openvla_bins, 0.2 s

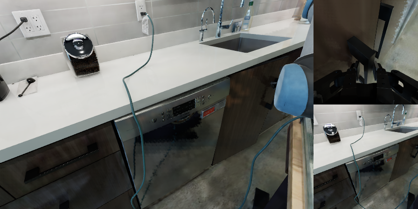R 786 -110 979, 33 17 93, 93 13 -35, 26. Camera 285, -9 -83 -55

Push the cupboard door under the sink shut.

126 125 133 129 128 127 77
